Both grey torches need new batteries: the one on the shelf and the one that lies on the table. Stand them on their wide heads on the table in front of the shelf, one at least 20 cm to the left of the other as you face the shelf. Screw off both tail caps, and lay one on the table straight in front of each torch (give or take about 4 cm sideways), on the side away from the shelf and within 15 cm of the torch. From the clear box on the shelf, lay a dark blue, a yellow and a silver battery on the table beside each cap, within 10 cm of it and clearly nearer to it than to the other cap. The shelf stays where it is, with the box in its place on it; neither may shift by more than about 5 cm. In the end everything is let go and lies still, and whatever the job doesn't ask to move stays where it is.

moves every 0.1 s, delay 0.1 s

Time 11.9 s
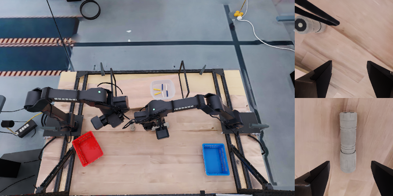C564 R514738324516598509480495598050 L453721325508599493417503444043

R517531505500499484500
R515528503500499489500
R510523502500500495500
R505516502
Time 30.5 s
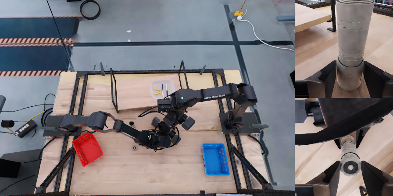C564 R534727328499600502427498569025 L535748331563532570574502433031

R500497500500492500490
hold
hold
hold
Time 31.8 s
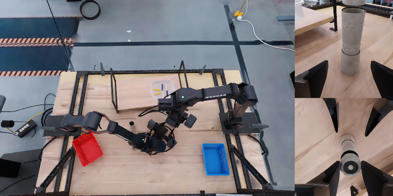C564 R534726328498600501420498560025 L526742324565533568572502430053

L460453496498509504500
L459448500498511505500
L456451502498512505500
L453454501498512504500
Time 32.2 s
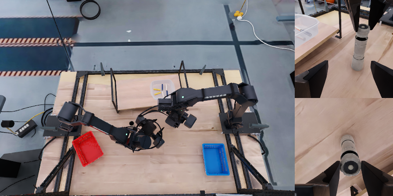C564 R534726328498600501420498560025 L512724323571538559563503422053

R500498496 L446466501498515505500
R501496491 L441473501498517504500
R502499474 L437483501499519504500
R504502461 L435486501499519504500
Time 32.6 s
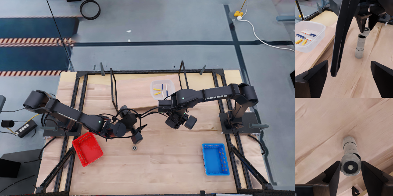C564 R534725325498600501420498560025 L490710323580545541544503410053

R505513452 L432490501500520503500
R504523452 L431492501499521502500
R503537459 L437496501500519501500
R502546468 L443498500500517500500
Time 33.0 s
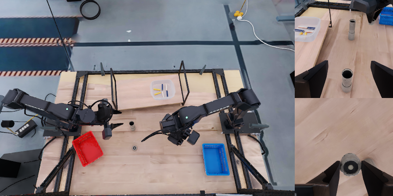C564 R536732307498600502420497560025 L463705323586548517518502402053

R500545481499500500490 L460500500501512500500
R500541487 L475500501501508500500
R500529493 L490500500500503499500
R500521497 L497501501
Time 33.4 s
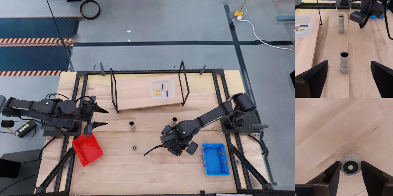C564 R537750299497600501420497559025 L448704322588547503502502400053

R499511500
R499507500
R500503500
hold
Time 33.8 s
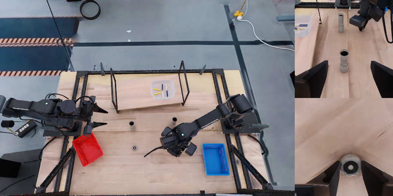C564 R537753300498600501420497560025 L448704323588546504503502400053

hold
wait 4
R500500500500501500518
R500500499500500500518
R500494501500500500515
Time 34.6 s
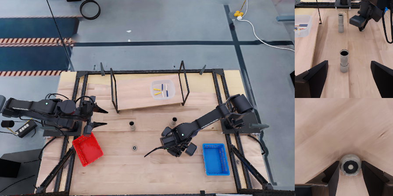C564 R537753300498600501420497560040 L448704323588546504503502400053

R499487503500501500500
R493472512499506501500
R488462522499509502500
R482453533498514503500
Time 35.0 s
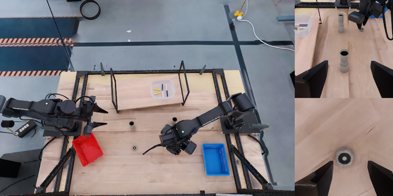C564 R534743304497600501424497565041 L448704323588546504503502400053

R480451539497516503500
R478453544497519504479
R478458548498520504479
R480472554498522505488
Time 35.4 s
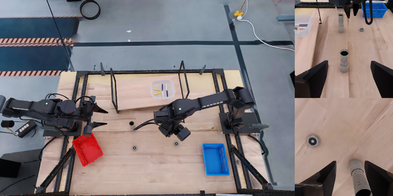C564 R525727318492600499440496580028 L448704323588546504503502400053

R482483560497524506500
R484494565497526506500
R484497567497527507500
R489502569498527507500
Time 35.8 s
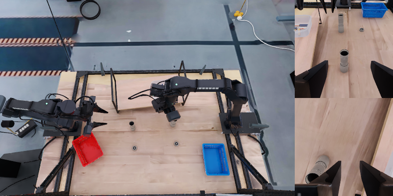C564 R517721343483599499471496595022 L448704323588546504503502400053

R494505570498526507500
R499507565498523506500
R502508560499522506500
R502506542499515504500
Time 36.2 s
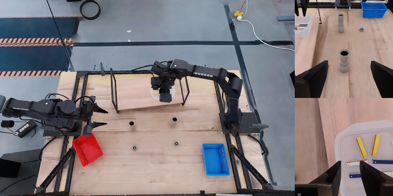C564 R514724373474597505509497600022 L448704323588546504503502400053

R501504528499510503500
R500502511500504501500
R500500504
hold
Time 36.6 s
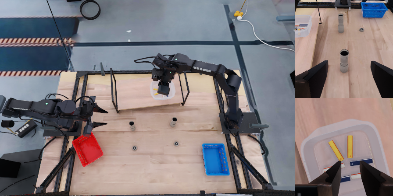C564 R514725380473596507518498598022 L448704323588546504503502400053

hold
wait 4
R498508502
R496515502
R493526504
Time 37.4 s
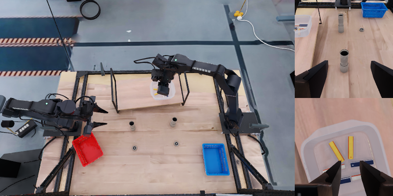C564 R514726380473596507518498598022 L448704323588546504503502400053

R492531506500501500500
R492528505
R493523503
R496515502
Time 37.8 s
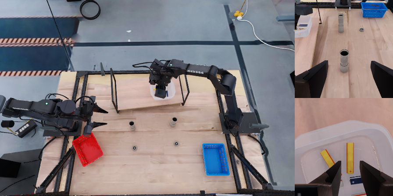C564 R511738382473596507518498598022 L448704323588546504503502400053

R497509501
R499505500499501500479
R500502501500501500479
R500500501500500500490
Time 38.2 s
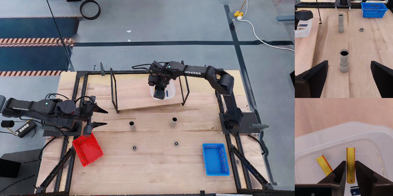C564 R510741382473596507519498598010 L448704323588546504503502400053

R500500500500500500492
R500500499500500500492
R500500500500500500492
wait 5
R502493500
R505486499
R510472496
